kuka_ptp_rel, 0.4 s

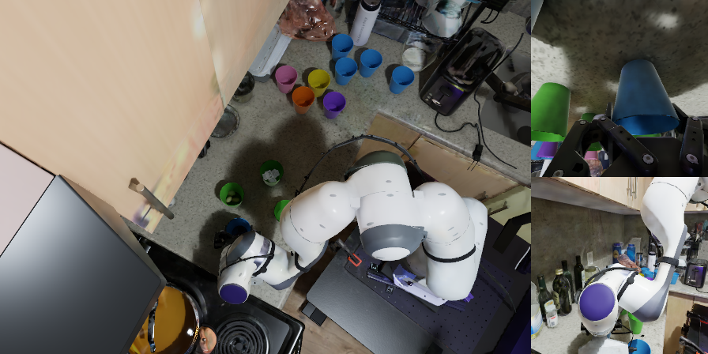R joints 17 33 23 -120 -70 125 142, 491 257 61, 38 -47 -80, 77 63 0, 78. Camera 285 389 1424, 17 -22 -96, -79 -61 0

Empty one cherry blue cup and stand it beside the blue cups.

PTP_REL {A1 0.14, A2 -0.12, A3 0.02, A4 -0.04, A5 0.01, A6 -0.32, A7 0.32}
GRIP(38.0)
